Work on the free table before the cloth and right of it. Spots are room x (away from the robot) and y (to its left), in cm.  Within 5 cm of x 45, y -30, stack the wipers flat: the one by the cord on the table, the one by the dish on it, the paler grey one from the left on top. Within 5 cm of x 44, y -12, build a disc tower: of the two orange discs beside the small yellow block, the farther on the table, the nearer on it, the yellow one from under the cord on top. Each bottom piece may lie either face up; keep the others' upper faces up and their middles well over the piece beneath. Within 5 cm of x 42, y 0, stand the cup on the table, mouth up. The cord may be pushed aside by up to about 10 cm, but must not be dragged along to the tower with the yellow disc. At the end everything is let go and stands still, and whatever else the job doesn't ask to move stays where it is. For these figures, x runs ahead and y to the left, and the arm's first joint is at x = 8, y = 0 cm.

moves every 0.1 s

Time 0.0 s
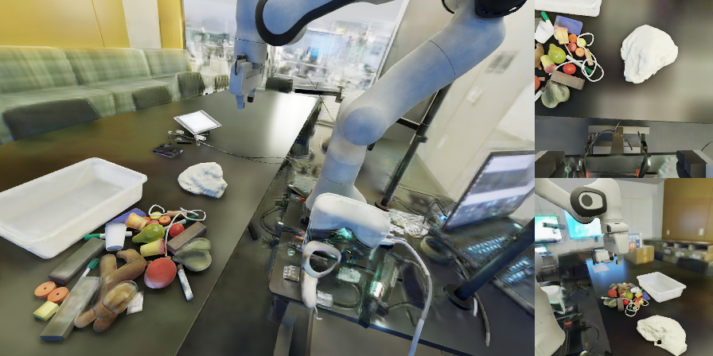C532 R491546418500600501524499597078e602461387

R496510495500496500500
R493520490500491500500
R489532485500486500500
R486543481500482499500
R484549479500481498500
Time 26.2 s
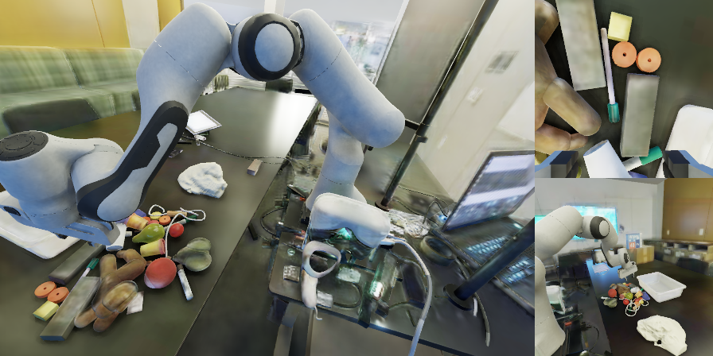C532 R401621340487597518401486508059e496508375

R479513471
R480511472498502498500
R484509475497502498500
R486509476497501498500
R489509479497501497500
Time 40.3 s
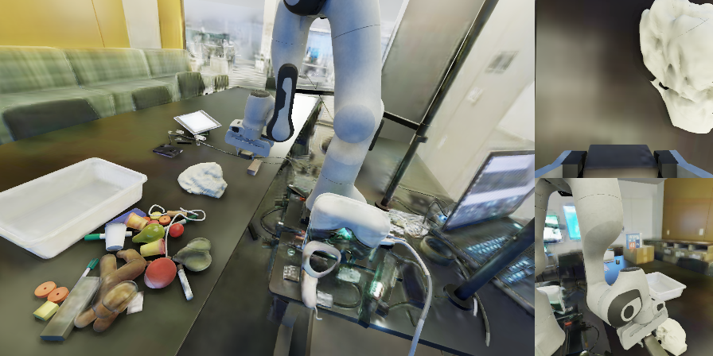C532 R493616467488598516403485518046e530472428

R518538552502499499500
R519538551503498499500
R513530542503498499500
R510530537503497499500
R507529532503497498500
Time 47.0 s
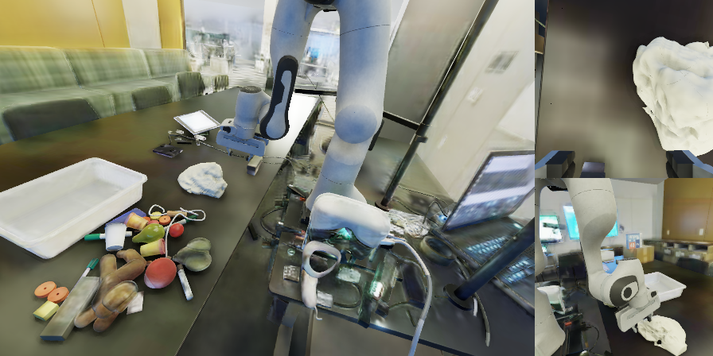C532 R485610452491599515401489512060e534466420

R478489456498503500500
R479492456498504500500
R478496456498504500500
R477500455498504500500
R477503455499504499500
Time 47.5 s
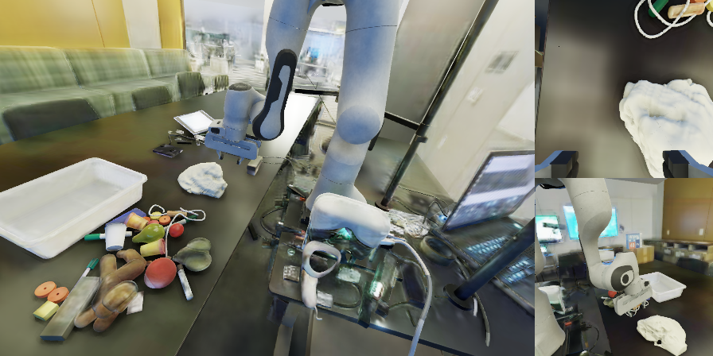C532 R478608436492599513401490512058e536464413

R476506455499504499500
R475507456499504499500
R472508457498503500500
R471509457498503500500
R470512457498503500500
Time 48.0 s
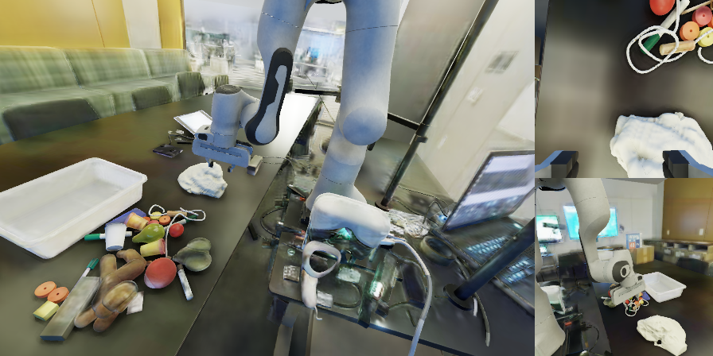C532 R471607420492599512401491511058e533464408

R470514457498504499500
R470517456498504499500
R469519455498504498500
R469521454497504498500
R469521454497504498500
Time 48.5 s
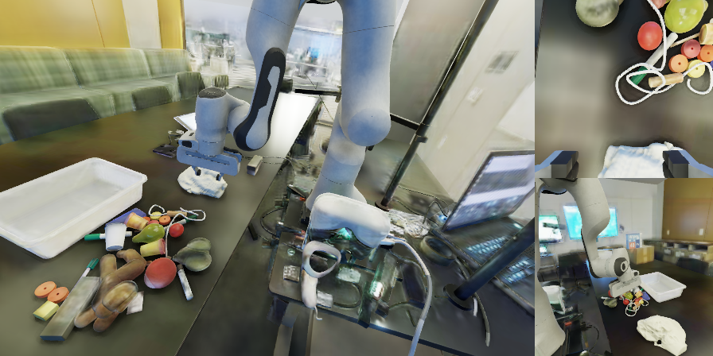C532 R464608405493599511401492511058e529465403

R469522454497503498500
R469522454497503499500
R469522453497504499500
R469522452497504498500
R470522451497504498500
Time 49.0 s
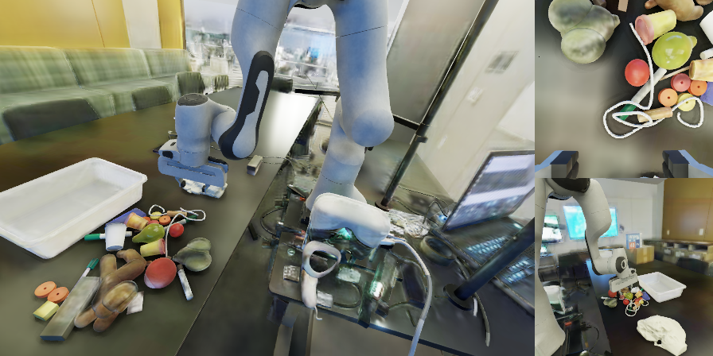C532 R455611390494599510401493510058e523469399

R470521451497504498500
R470522451497504498500
R470522451497504498500
R470522450497504498500
R471523449497504498500
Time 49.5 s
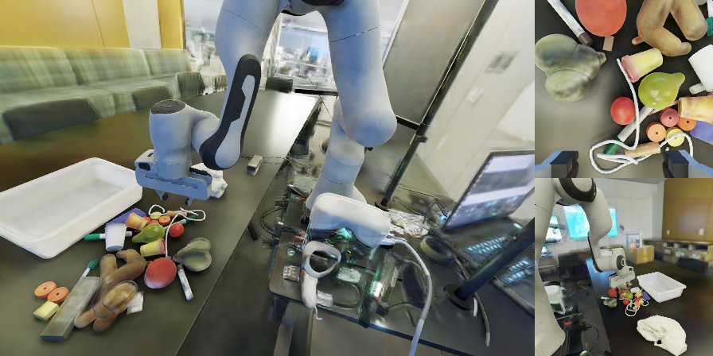C532 R447613374495600508401494509058e517474394

R471523449497504498500
R472524449497504498500
R472524449497504498500
R472524449497504498500
R472524448497504498500
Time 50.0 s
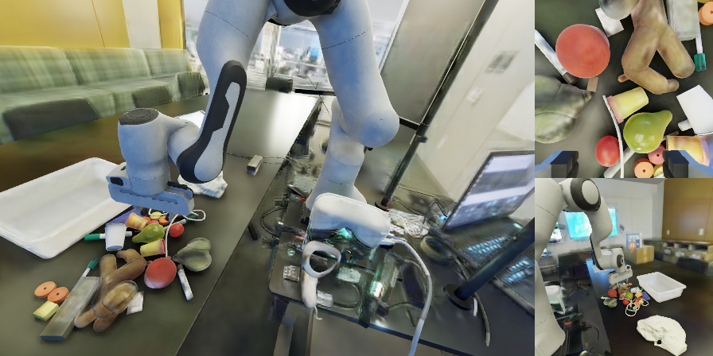C532 R439615359495600507401495509058e511480389

R472524448497504498500
R472525447497504497500
R473525447497504497500
R473525447497504497500
R473526447496504498500
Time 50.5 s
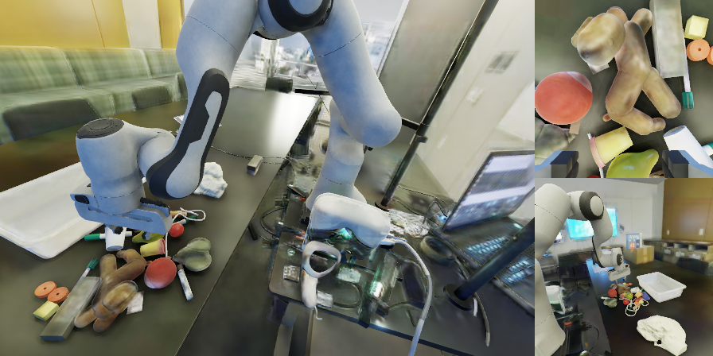C532 R430617343496600506400496508058e506487383

R473526447496504498500
R474527446496503498500
R474527446497503497500
R475527446497504497500
R475528445497504497500
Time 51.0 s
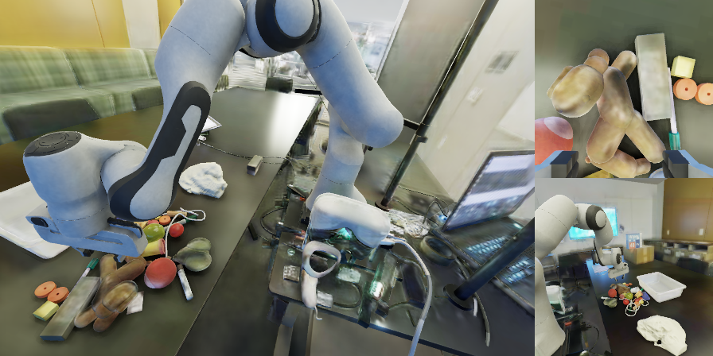C532 R422619328497600504400497507058e501497377

R475528445497504498500
R476529446496504498500
R482527457497504498500
R484527461497504497500
R486526464497504497500
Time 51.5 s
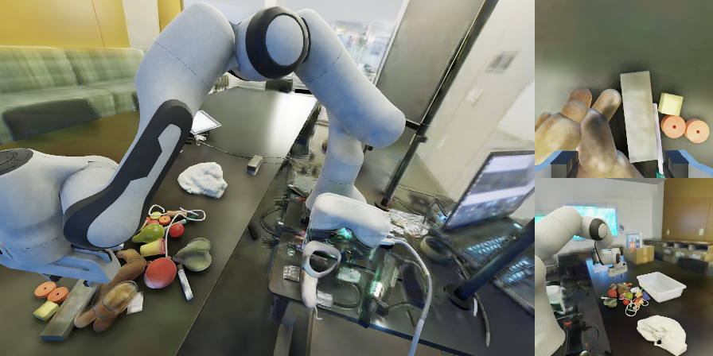C532 R415622315498600504400498507058e498507371

R487525465497503498500
R490524468497503498500
R492524471497503498500
R494523474497503498500
R495522476497503498500
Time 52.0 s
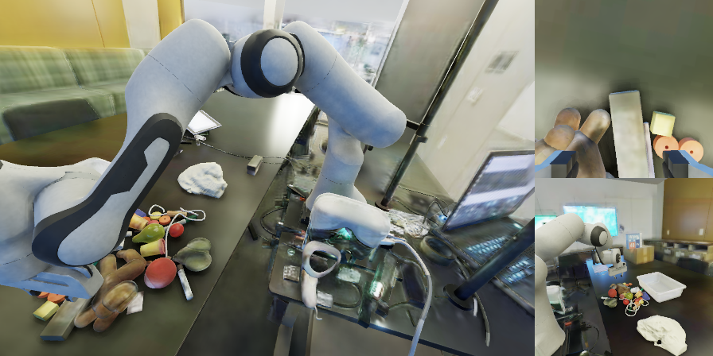C532 R411624308498600503400498508058e496515367

R497522477497502498500
R498521477497502498500
R498521477497502498500
R499521477497502498500
R500521480497502498500
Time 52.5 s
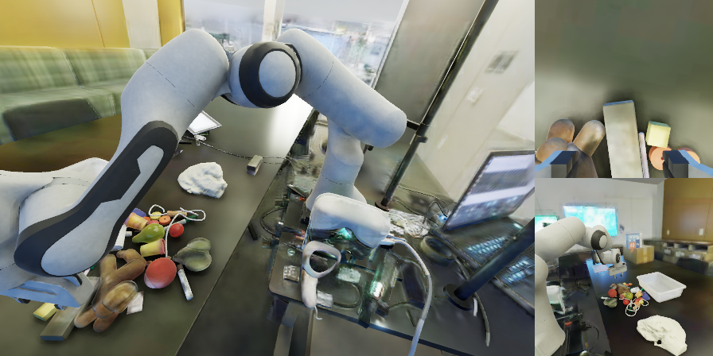C532 R409625305498600503400498509058e496519365

R502520483497502498500
R503520485497501498500
R504519487497501498500
R504518487497501497500
R504518487497501497500
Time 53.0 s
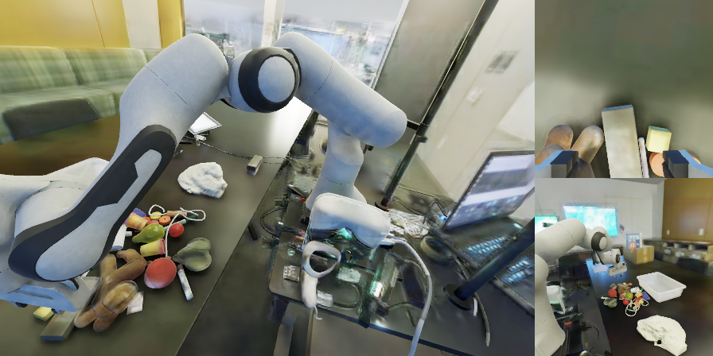C532 R409626304499600502400499510058e496521365

R503516488
R501513492
R499507496
R498501500
R498496502
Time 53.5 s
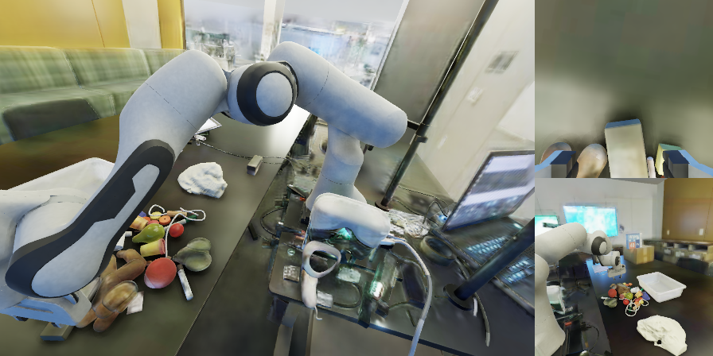C532 R409631300501600499400501510058e496526363

R499495503
R501496503
R502497503
R502498503
R503498502
R503498502
R503497501
R503497501
R503498501
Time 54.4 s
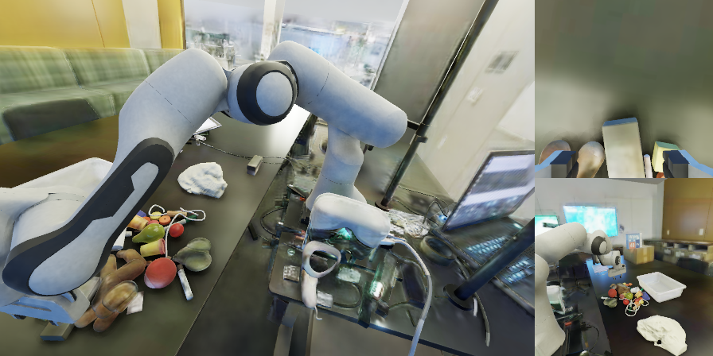C532 R409630301501600500400501510058e496526363

R502499501
hold
hold
hold
hold
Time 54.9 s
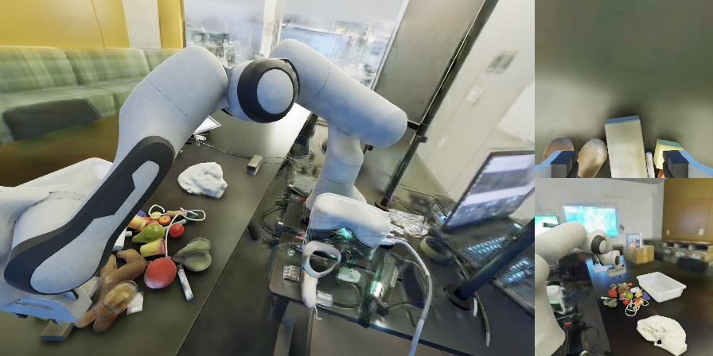C532 R410630301501600500400501509058e496525363

hold
R498510499
R497520498
R496529498
R495536496
R493537495
R492535493
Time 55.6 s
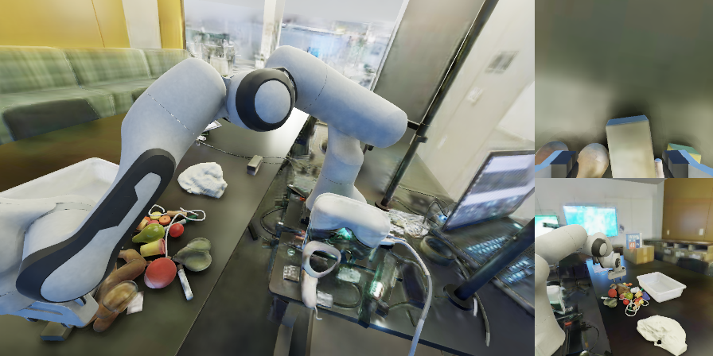C532 R411637302503600501401503510058e496529363

R491527493499500503500
R490522493499500503500
R490519493498500503500
R490518494498500503500
R491516494498500502500
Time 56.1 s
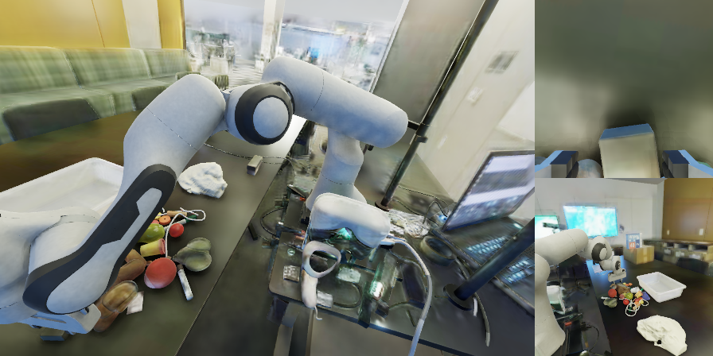C532 R411642302503600502401502510058e496535361

R492517495
R493517495
R494516495
R495514496
R496511497
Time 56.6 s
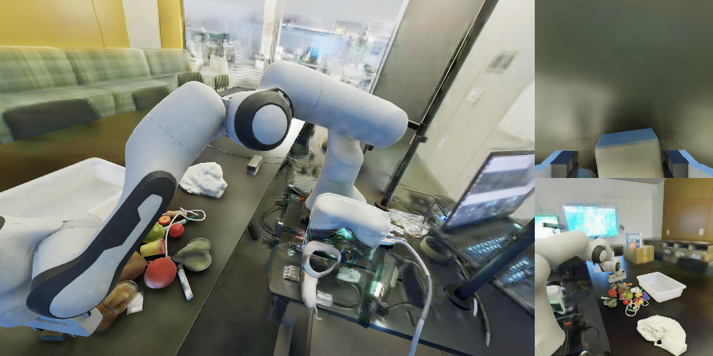C532 R411645302503600501401503510058e496538361

R495509497
R495508497499500503500
R495508497
R495508497
R496508497
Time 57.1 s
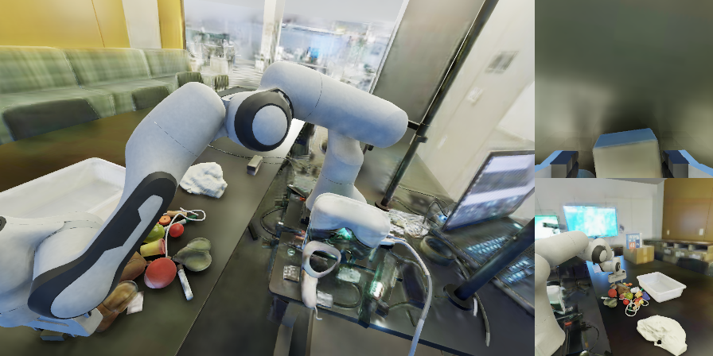C532 R410645302502600501401502510058e496538361

R496508497
R497508497
R497506497
R497504498
R496501499
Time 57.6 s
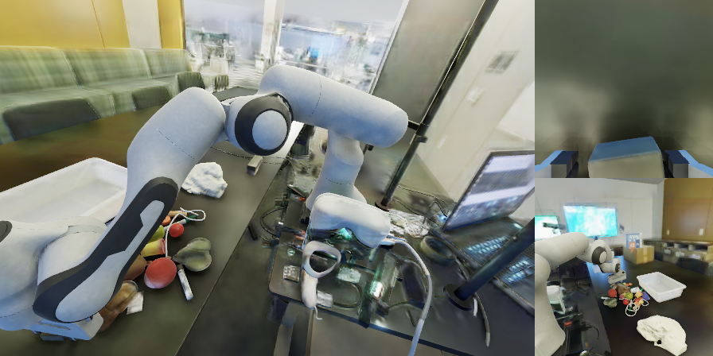C532 R410647301501600500401501510058e496540361

R497499499
R498499500
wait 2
R502500501
R502500501
R502500501
R501499502
R501499502
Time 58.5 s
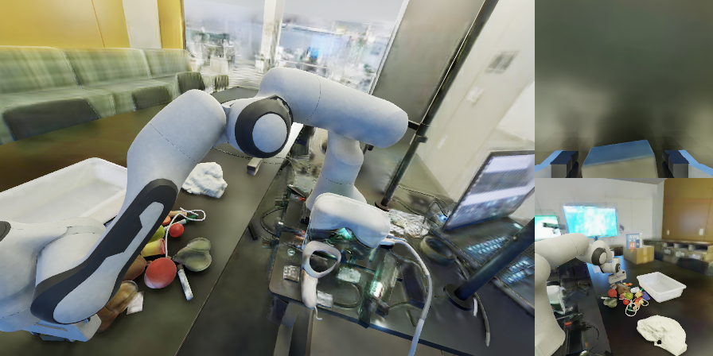C532 R409647301500600500401500510058e497541361

hold
hold
R500499501500500500495
R500499501500500500495
R500499501500500500490
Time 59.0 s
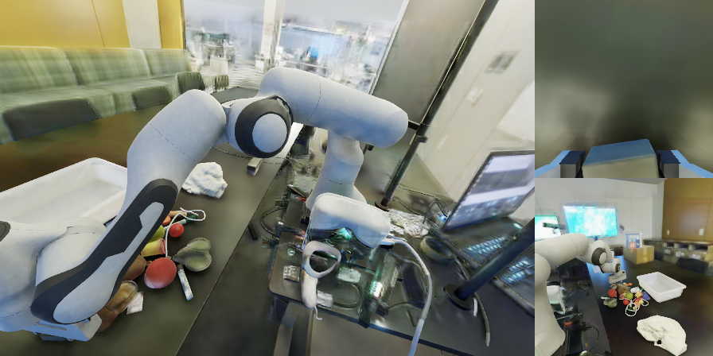C532 R409647301500600500401500510050e497541361

R500499501500500500490
R500499501500500500490
R501499501500500499490
R501499501500500499495
R501499501500500499495
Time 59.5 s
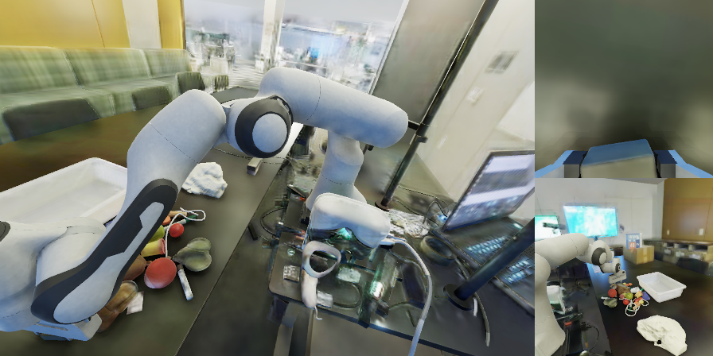C532 R409647301500600501401500510045e497541361

R498493499500500500495
R495487497500500500505
R491479493
R488472489
R488467486
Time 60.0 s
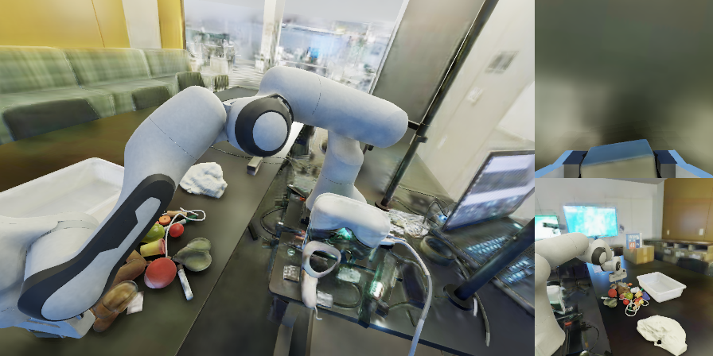C532 R407643301500600501401500511045e497540360

R488465485
R494464493
R500463501
R503473504
R506483505
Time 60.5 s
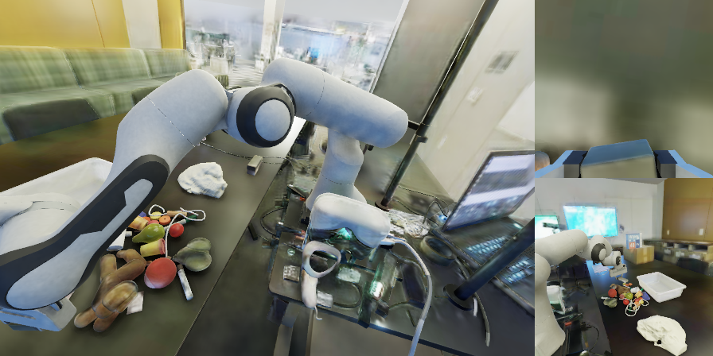C532 R404631299499600501401499511045e497535360

R507492503
R507498501
R506500499
R505499498
R503498498
